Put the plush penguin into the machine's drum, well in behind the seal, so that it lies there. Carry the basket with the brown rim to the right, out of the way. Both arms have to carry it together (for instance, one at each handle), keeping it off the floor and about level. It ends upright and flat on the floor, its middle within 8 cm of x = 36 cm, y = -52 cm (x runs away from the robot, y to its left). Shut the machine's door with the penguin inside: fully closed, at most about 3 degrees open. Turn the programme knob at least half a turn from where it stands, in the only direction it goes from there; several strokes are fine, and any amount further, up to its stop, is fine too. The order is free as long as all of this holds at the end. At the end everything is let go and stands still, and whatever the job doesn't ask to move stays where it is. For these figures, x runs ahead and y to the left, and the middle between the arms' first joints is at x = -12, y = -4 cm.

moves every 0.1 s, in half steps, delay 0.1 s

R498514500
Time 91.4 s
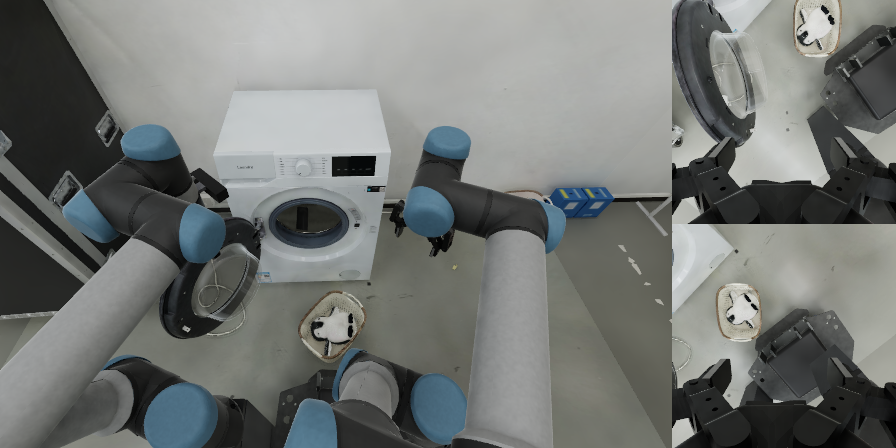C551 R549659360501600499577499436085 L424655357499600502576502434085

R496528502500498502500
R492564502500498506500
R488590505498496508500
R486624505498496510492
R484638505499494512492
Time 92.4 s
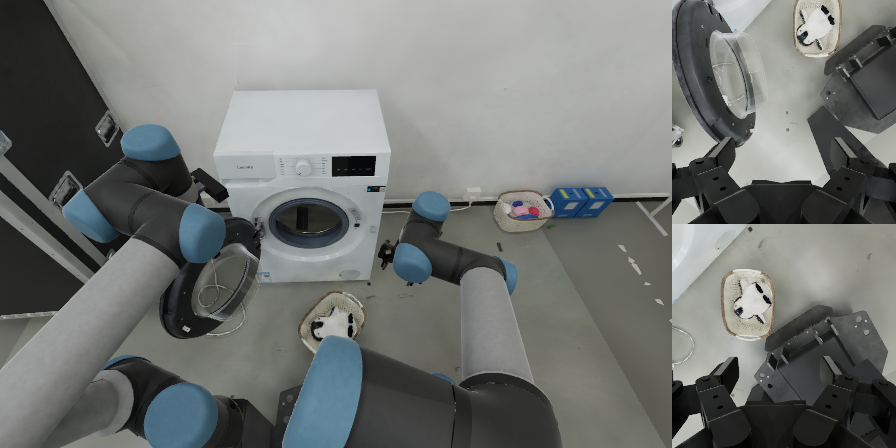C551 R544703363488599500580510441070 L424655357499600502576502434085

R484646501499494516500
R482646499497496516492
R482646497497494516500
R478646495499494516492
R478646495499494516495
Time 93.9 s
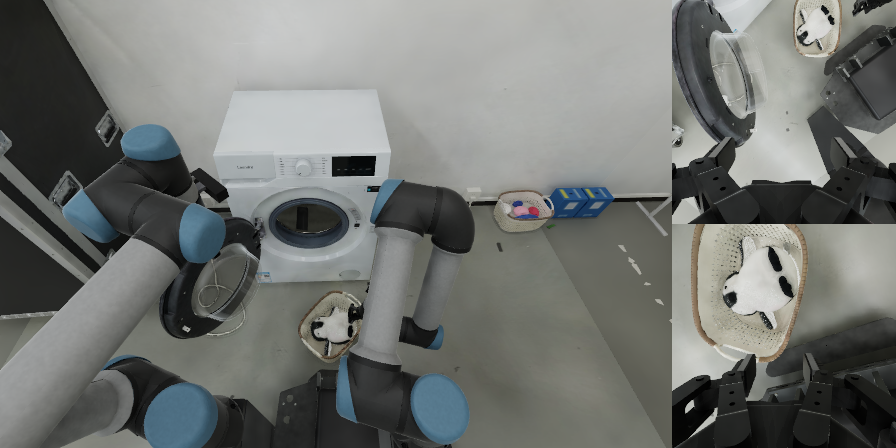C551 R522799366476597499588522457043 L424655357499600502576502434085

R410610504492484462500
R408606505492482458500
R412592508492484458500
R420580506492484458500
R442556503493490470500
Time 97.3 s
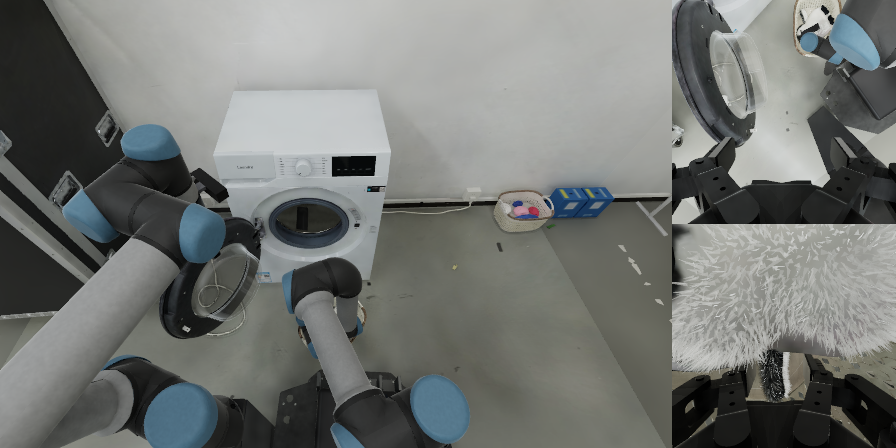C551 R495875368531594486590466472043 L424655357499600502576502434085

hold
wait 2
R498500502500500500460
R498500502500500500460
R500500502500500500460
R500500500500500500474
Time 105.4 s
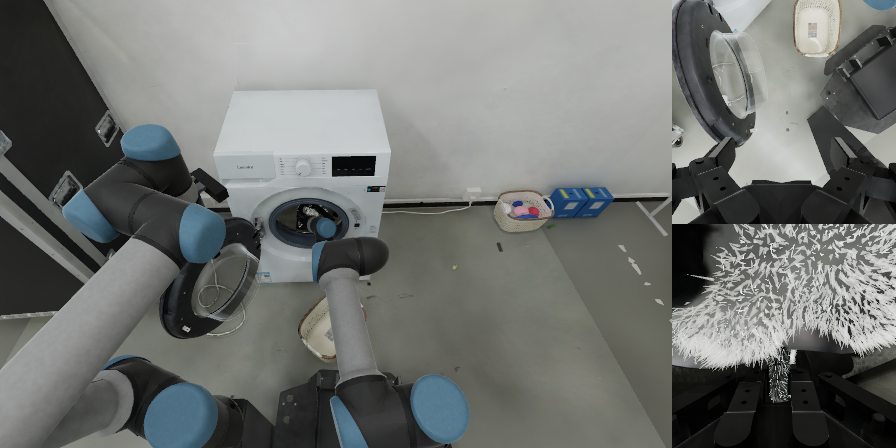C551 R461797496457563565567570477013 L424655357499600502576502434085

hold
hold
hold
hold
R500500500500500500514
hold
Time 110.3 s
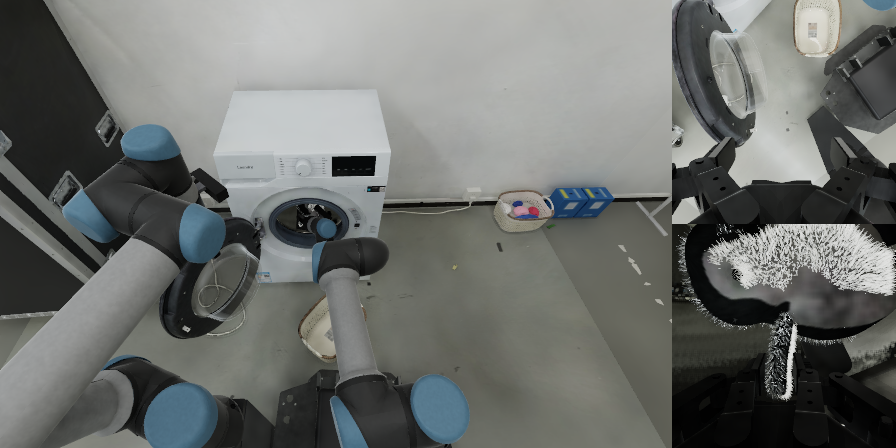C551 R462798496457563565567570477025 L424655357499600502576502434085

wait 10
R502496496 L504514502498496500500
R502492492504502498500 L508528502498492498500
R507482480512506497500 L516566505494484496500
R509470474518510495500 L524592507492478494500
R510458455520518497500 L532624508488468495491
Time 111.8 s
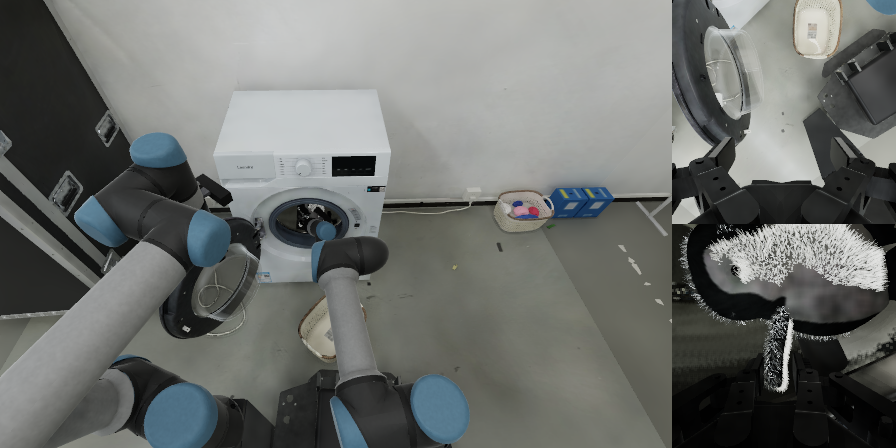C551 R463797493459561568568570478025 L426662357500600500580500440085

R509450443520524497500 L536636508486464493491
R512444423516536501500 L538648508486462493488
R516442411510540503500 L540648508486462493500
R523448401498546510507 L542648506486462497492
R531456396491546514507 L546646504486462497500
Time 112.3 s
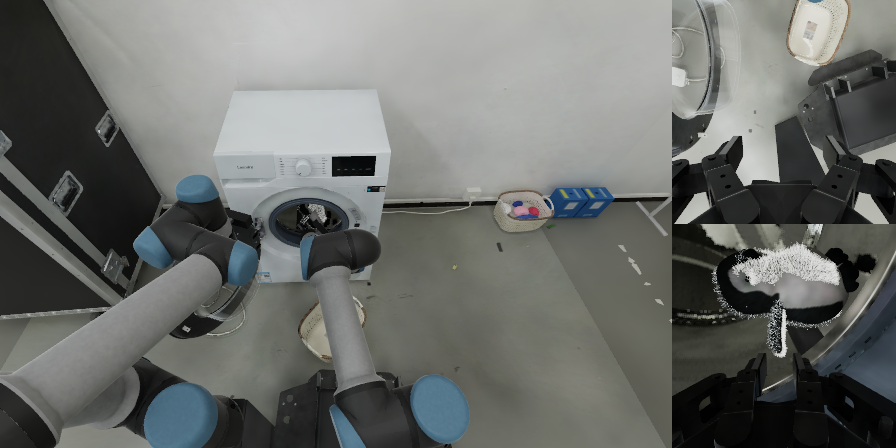C551 R467789476478553582562572469026 L434694359507599490593490465072

R541472398481544519509 L548644502488464499492
R547484402477542521500 L550644502488466499500
R556506413471538521506 L550644500488468503492
R560518419467538524500 L550646500488468503495
R565534429465536524505 L548644498488468503492
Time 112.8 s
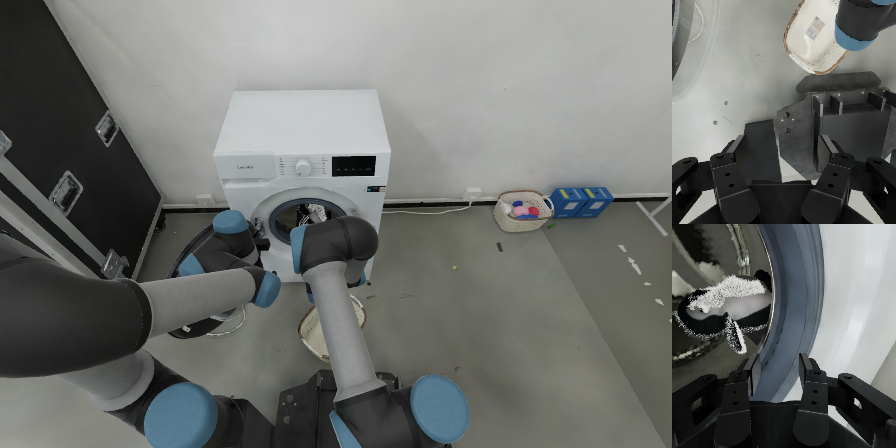C551 R479788453497566575535571439037 L446727360511598483599487494061

R565540433465536524500 L548646498488466503495
R567548441465536522505 L544646496490466502491
R569550443465536522500 L542648496490464502495
R572554450465538522505 L538648498490464498493
R572556452467540522500 L538648500490462497500
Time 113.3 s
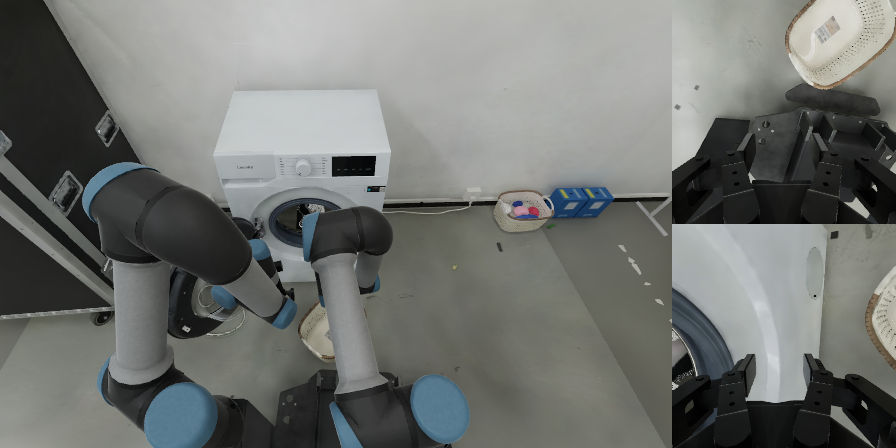C551 R494800437502585552502552415044 L456760360515597479597489522050

R572560458467540522500 L536648502490462493500
R570560458467540522500 L534650504490460491500
R568564459467540524500 L532650506489460489500
R566564457465540522500 L530650509489458487500
R562568457465540518500 L528648509490458491500
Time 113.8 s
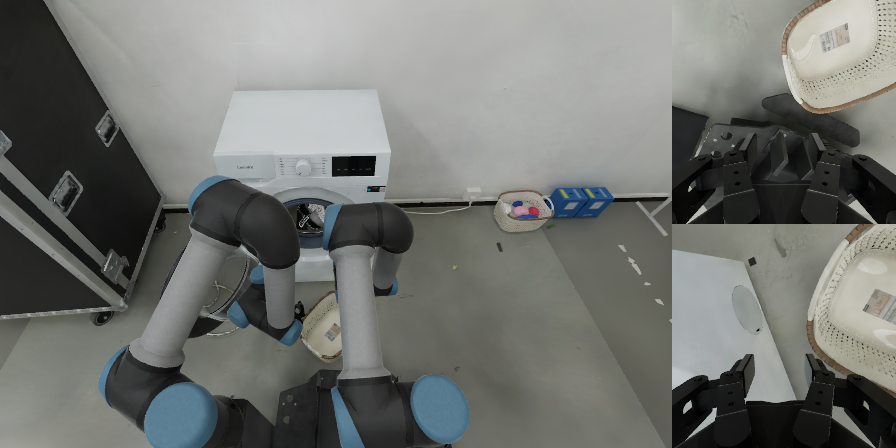C551 R510814427499596527467525409046 L464795361529593478585486552047

R556568457465540514500 L528650507492458494500
R546562462470538505500 L528636503494464502500
R538554466474534499500 L528622499498470506500
R525538477482524493500 L522582499500480510500
R515526485488516493500 L516558499500486508500
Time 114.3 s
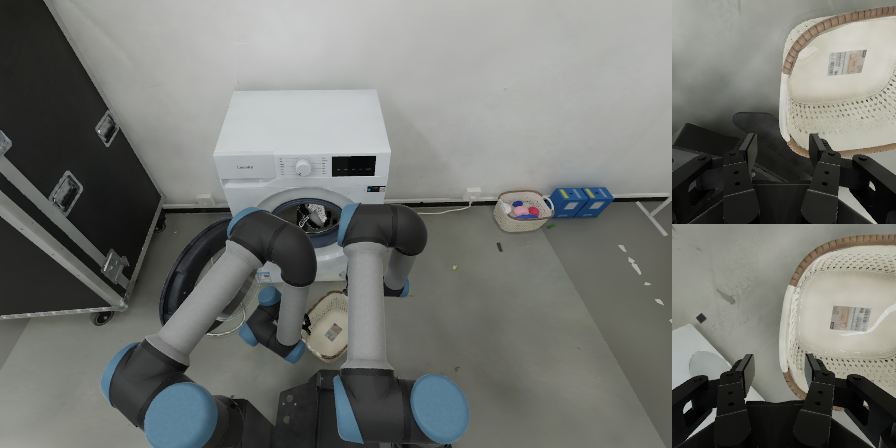C551 R522828418497600504440501420046 L471825362535592483566488574047

R506512494496506496500 L508524500500494504500
R502506496 L504512500
hold
hold
hold
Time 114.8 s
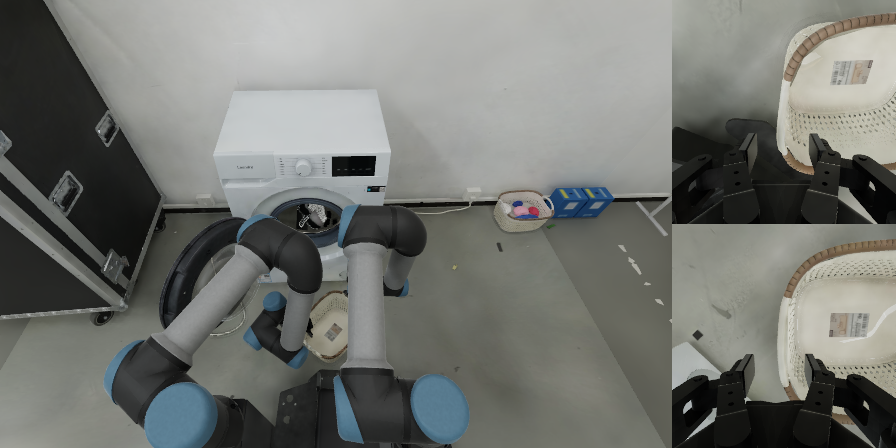C551 R523830417500600501436500423046 L472830362534593485563490577047

R500510498498500500500 L504510498
R500520498496500502500 L506518496
R498538498494500504500 L512534491
R498548498492500506500 L517544489
R498552498494500504500 L519550487
R500550498 L517548489
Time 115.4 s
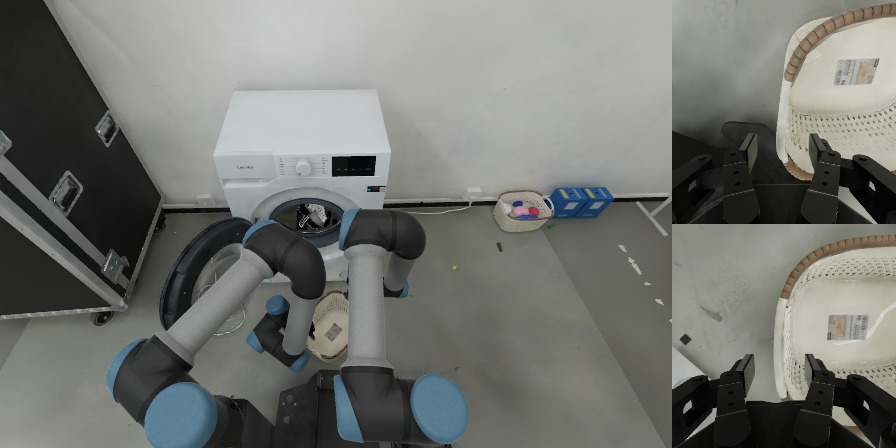C551 R523837416497600497437496423046 L475837361534593485563489577047

R500536498 L510534494
R500524500 L506522496
R500508502498500502460 L502510498500500500460
R500504502498500502460 L502506498500500500460
R500500502500500500460 L500502500500500500460
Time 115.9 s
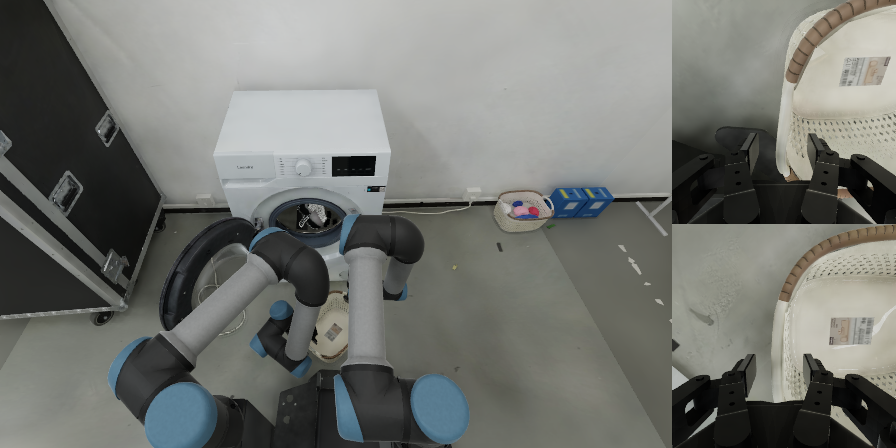C551 R523843416496600495437494423036 L477842359534593485563489577037

R500498504502500500472 L500500500500500500470
R500498502500500500486 L500500500500500500485
R498500498498500500490 L500498500500498500490
R500500500500500500490 L500500500500498500490
R500500500500500500490 L500498500500500500490
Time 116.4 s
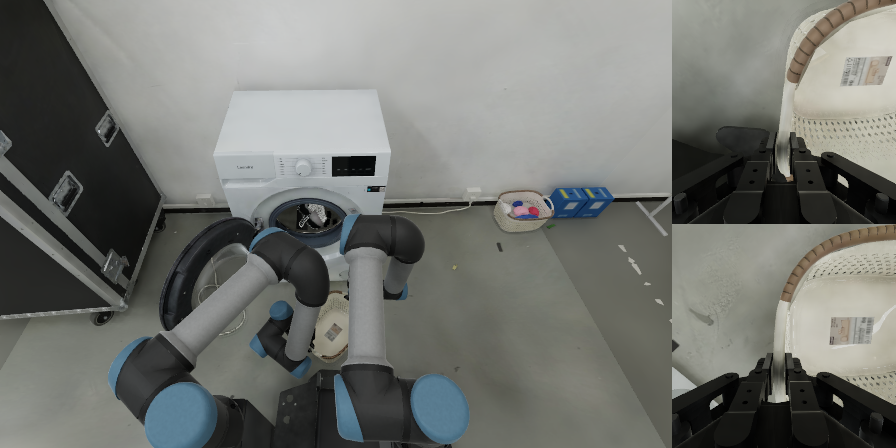C551 R523843416496600495436494423010 L477842359534593485563490577010

hold
hold
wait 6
R500492500 L500492502
R502484500 L500486502
R518468501 L512468505500502500490
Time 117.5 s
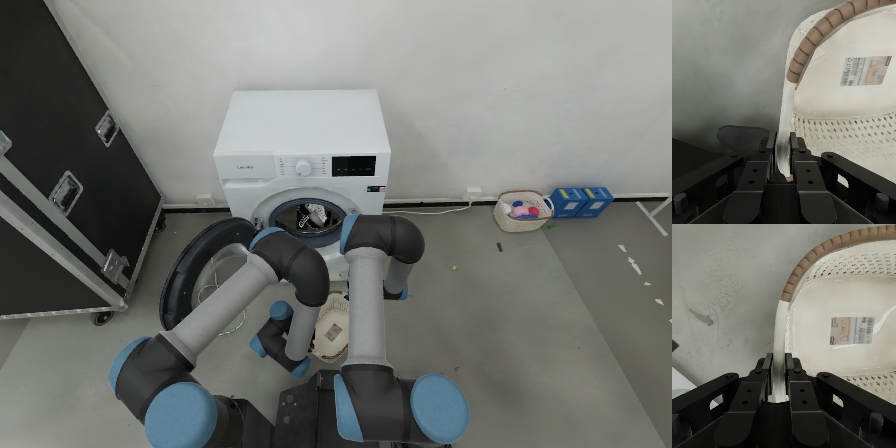C551 R523843416496600495436494423010 L477842359533593485563490577010

R532454502500504500490 L525456511500504500490
R568448505500510500490 L551450521502510500490
R594450505500516500490 L570454531502514500490
R626468506500518500490 L594468539502518500490
R641478507502520500490 L604480543500520500490
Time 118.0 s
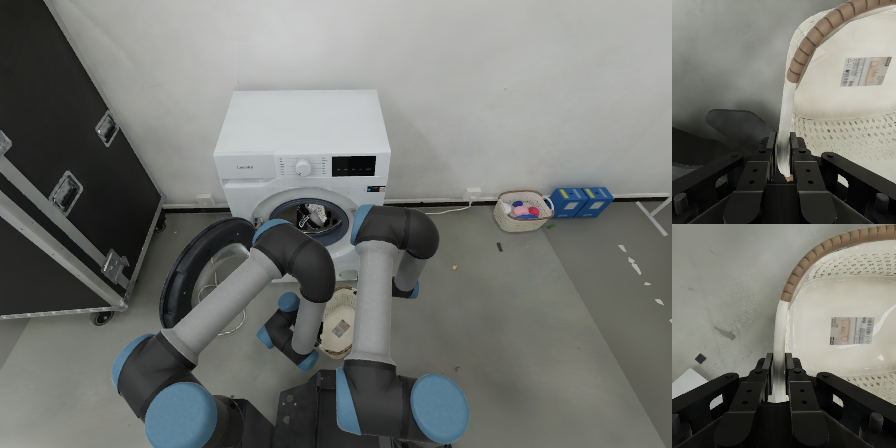C551 R536834416496600495431494428010 L486833362532593483568490572010

R648490505502522500490 L612494546500522500490
R650492505500522500490 L613496548500524500490
R650496505500522500490 L617498550502524498490
R651496507500522500490 L619496550502522498490
R650496505502522500490 L619498550500522498490
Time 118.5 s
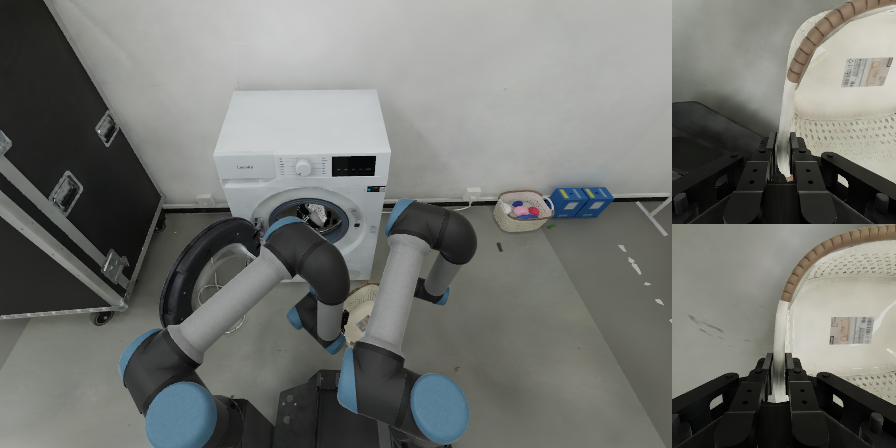C551 R570833417495600496420494441010 L511831373528593477580490559010

R648498503500522500490 L619498550500522500490
R648498501500522500490 L619498550500524500490
R646500499500522502490 L619500550500524500490
R642504497500522502490 L617504548500522500490
R638508495500522502490 L614508546500522500490
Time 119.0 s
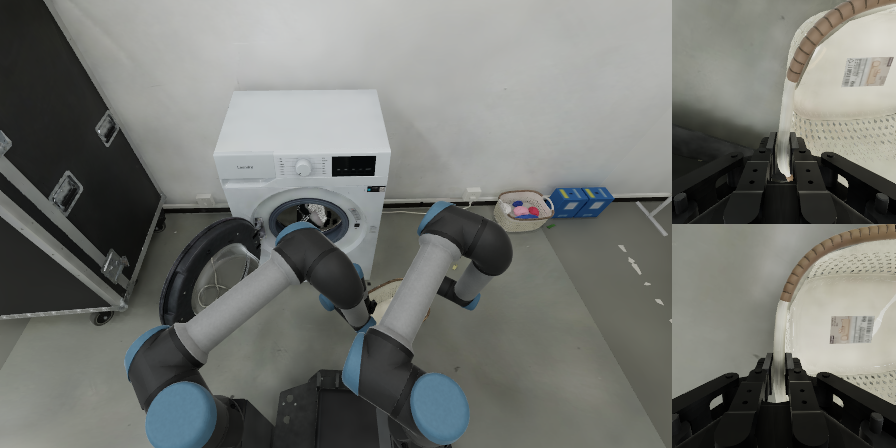C551 R604832418495600498411494456010 L538831385524593472589490544010

R624518496498520500490 L604520543500520500490
R614528494500518500490 L596530539500520498490
R584542496500514500490 L571544528500514500490
R562548495500512502490 L553550519500510500490
R532546496498506502490 L526548509
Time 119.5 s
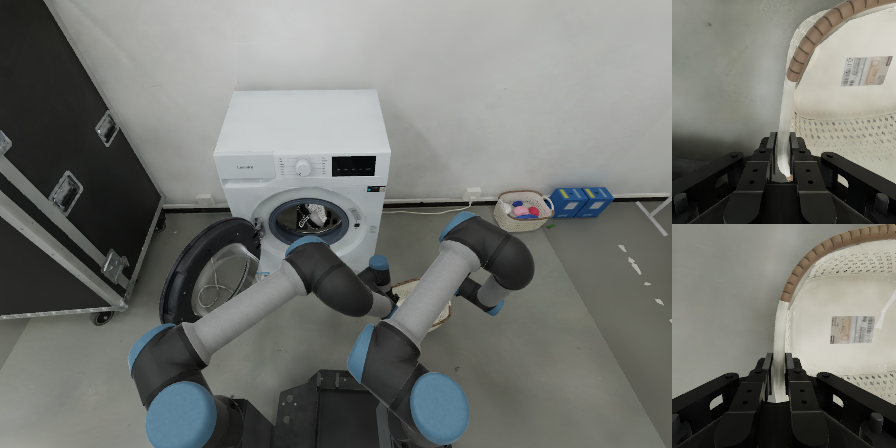C551 R630837418495600499405495469010 L560836394520593470594490531010

R516538495 L512540503
R504526496 L502528498
R502518496 L500522498
R500510496 L498512496
R500506496 L498508496
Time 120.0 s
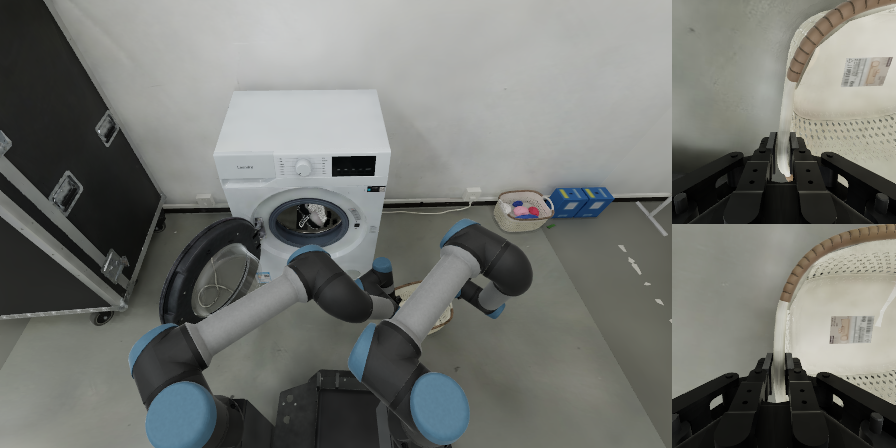C551 R633843418494600498405494470010 L563842395520593469595490530010

R500504496 L498506496
R500502496 L498506498
L498506498
L498504498
L498504498
L496506498
L496506498
L498504498
L498504498
L496506498
L498504498
R498502500500500500532 L498504498500502500532
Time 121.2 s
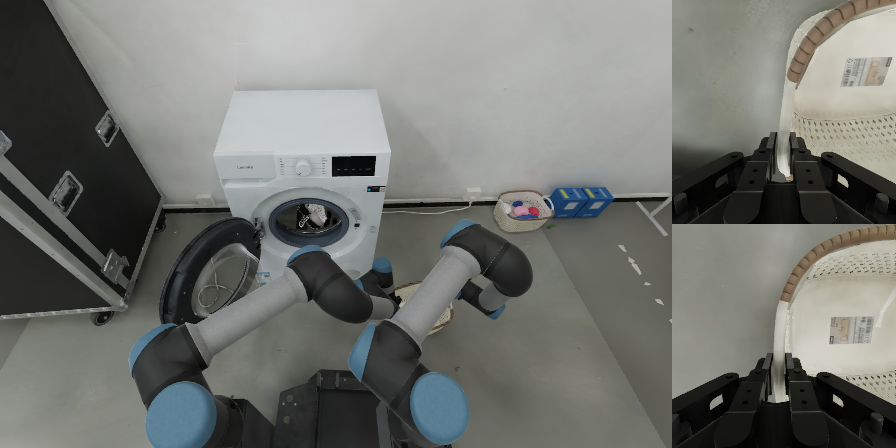C551 R633843417494600498405494471010 L563842395520593469595490530010

R498502500500500500532 L498504498500502500532
R498500500500500500532 L498504498500500500532
R500500500500500500521 L498504498500500500520
R500500502500500500509 L498504498500500500508
L498504498
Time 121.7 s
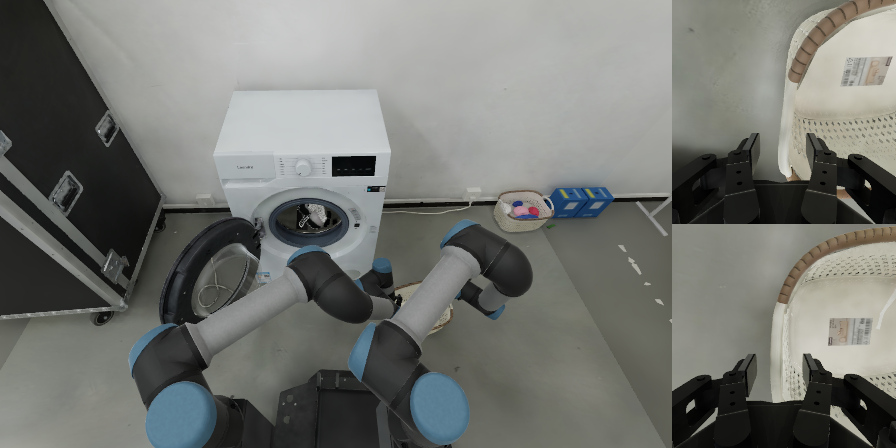C551 R633844417494600498405494471042 L563842395520593469595490530042

hold
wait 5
R500490500 L498490504
R500482500 L496480506
R500458502 L483452515498502498500
R502440504 L473430521
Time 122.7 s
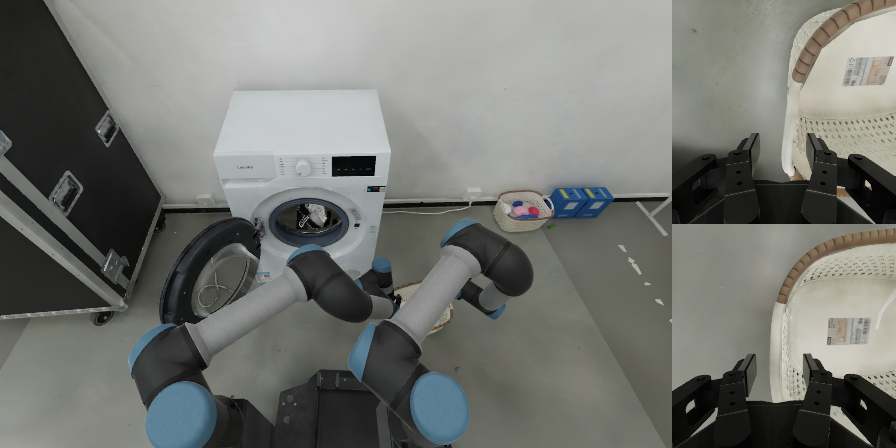C551 R632842417494600498405493471043 L562841395519593469595490529043

R504418504 L449404527496506494500
R504408504 L433394527496506494500
R504410504 L411384526496510490494
R504420504 L403382525498510490494
R504442502 L397380523499510488492
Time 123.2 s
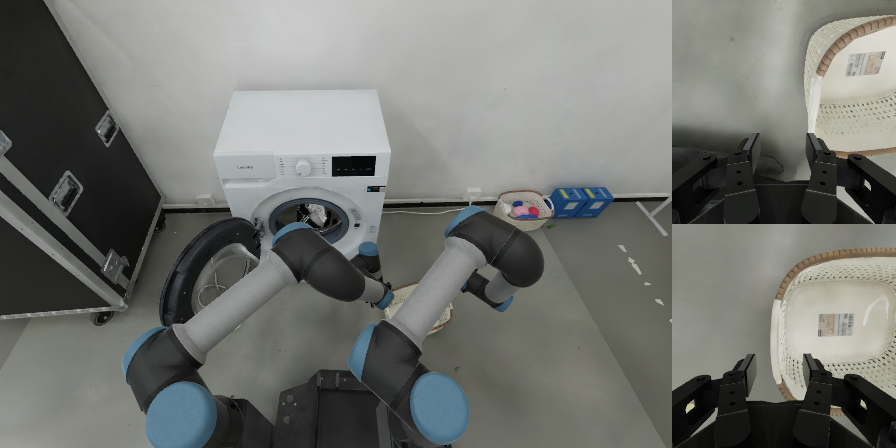C551 R632825417494600498405493471043 L547821400521591465596487525039

R502458502 L399380523500510490500
R502478502 L401382521504510492495
R502486502 L401380519504510492500
R504492502 L399380517508510492495
R504492502 L399378517508510492500
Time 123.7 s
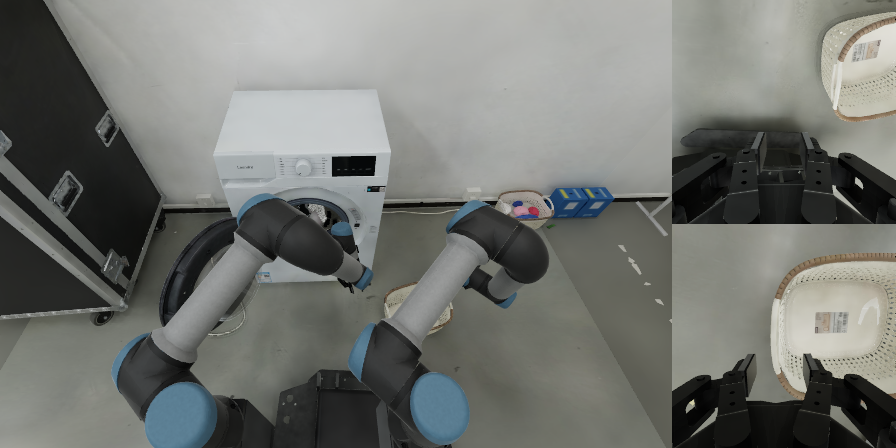C551 R632820417494600498405493471043 L523796404525590463597480517031

R504492502 L401378515510510494494
R504492502 L403378515510510496500
R502496502 L401378513510510496495
L402378511510510498500
L400376507510510498495
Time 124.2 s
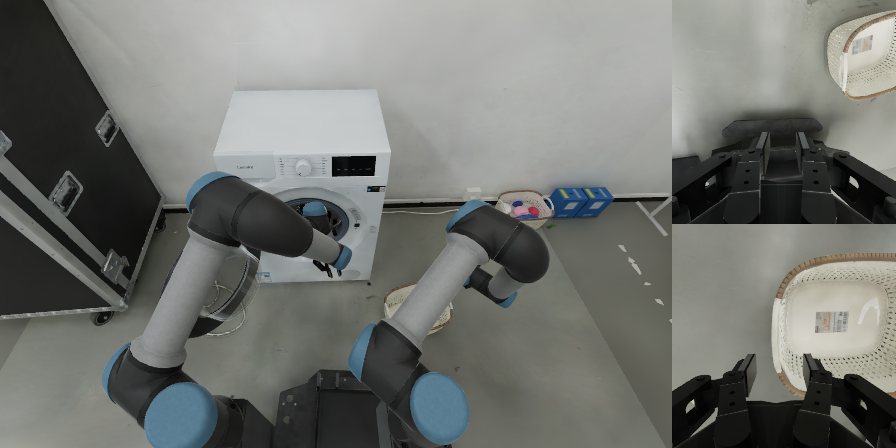C551 R633819417494600498405494471043 L499769406526591467597476508024

L402376505510510498500
L398378505510510496494
L398380505512510495500
L396382503512510497494
L396384503512510497500
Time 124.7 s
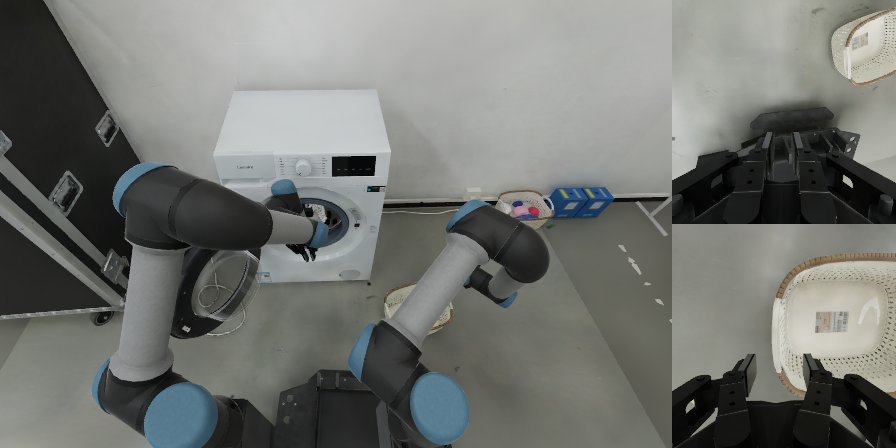C551 R633819417494600498405494471043 L476743408525593473596473498017

L392386503512510497495
L388390506514510495500
L384394506516510495495
L382398508516508495500
L378402508516508495494
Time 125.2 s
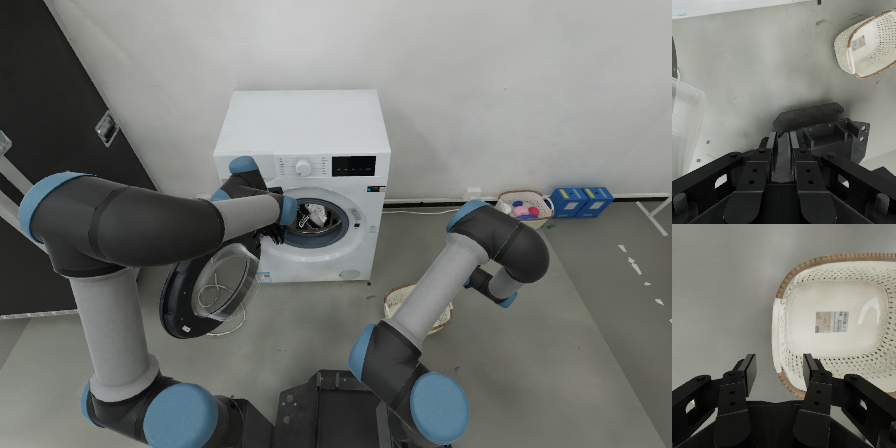C551 R633819417494600498405494471043 L451719409526594480595471487010

L376406508516508495500
L372412508516510495494
L370418506516510495500
L364430501516510495495
L360438497518510493500
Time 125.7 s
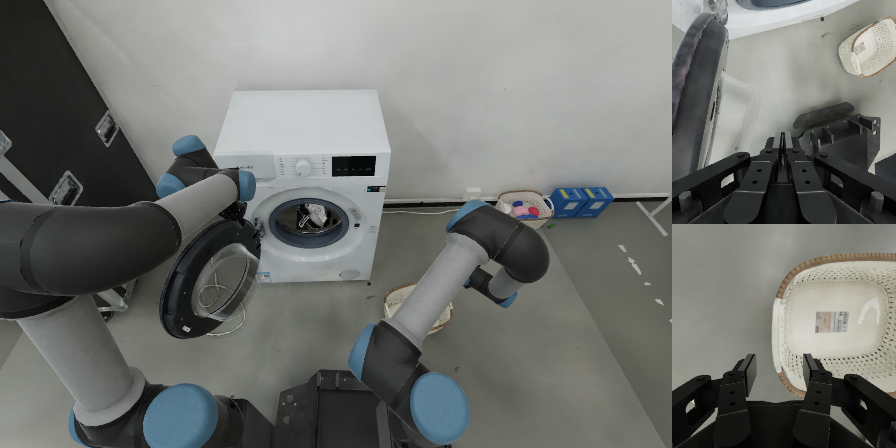C551 R633819417494600498405494471043 L422700411529595490592469477002

L357458487516510491500
L357472479516512491500
L364504465513512489500
L370526456511514487500
L389560441507514486499
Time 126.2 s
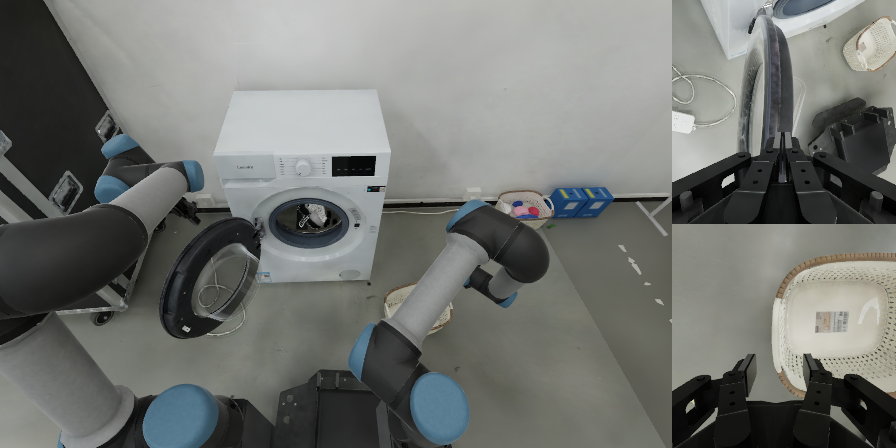C551 R633819417494600498405494471043 L390695406535594498587466465001

L405578433505516484499
L432600423501514480499
L448608420501514478499
L470606423499512478499
L482596429499512480499
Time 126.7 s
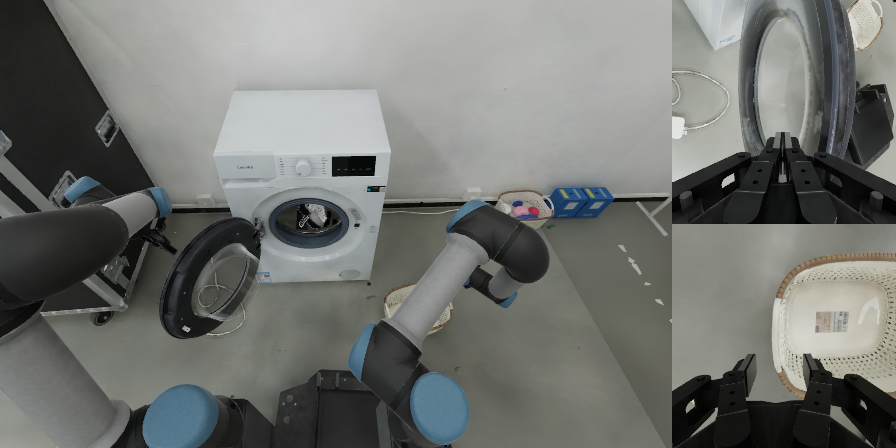C551 R633819417494600498405494471043 L372715391548588495577455455001

L496568450497508486499
L500548464500506490499
L501520484
L500508490
hold
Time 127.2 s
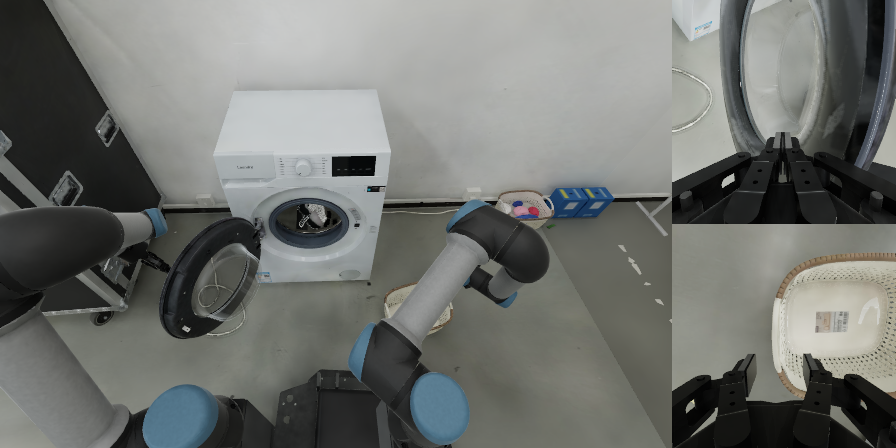C551 R633819417494600498405494471043 L370727382556583492570448451001

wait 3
L504500498
L508500496
L514498493
L520496491
L523496489
L523496489502498502499
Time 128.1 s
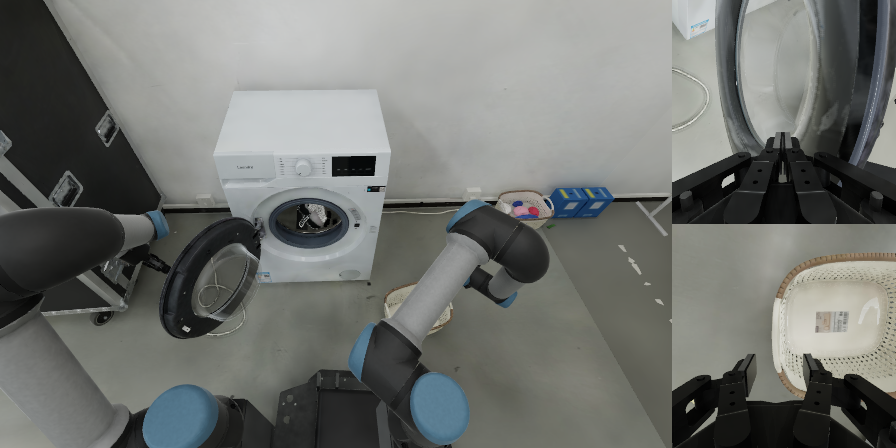C551 R633819417494600498405494471043 L373728380556583492570448451001

L525496487502496502499
L527496487502494502499
L537496482502494502499
L543496480504492504499
L561496475506490504499
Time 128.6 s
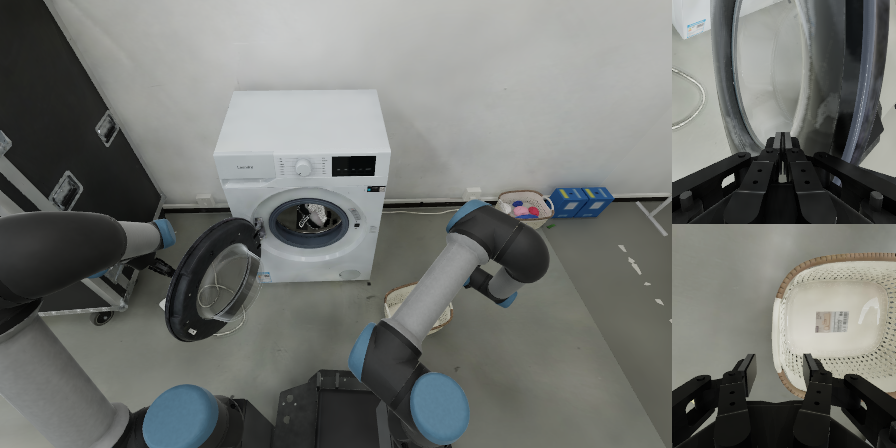C551 R633819417494600498405494471043 L379728376555583495573450453001

L571496472508488504499
L591496471508486504499
L601496471510484505499
L617498476512482505499
L625498480514480505499
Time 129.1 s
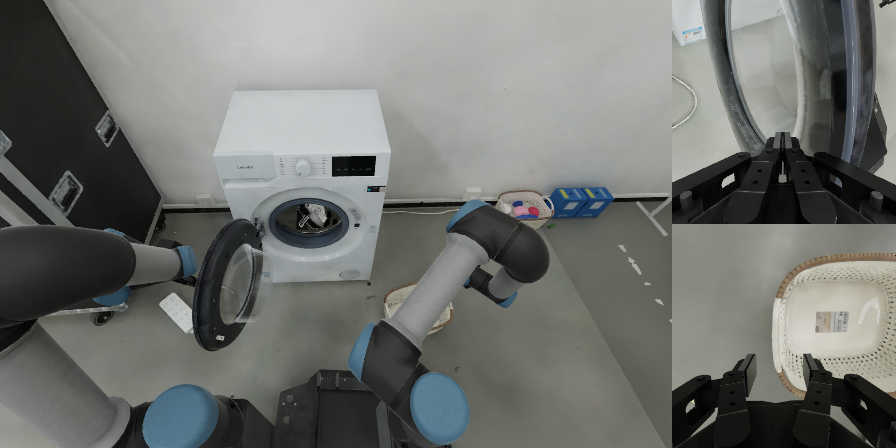C551 R633819417494600498405494471043 L398728369552585506579455458001

L634496489514480505499
L636496495514480507499
L637496507516480507499
L635498515518480505499
L634498527518480505499
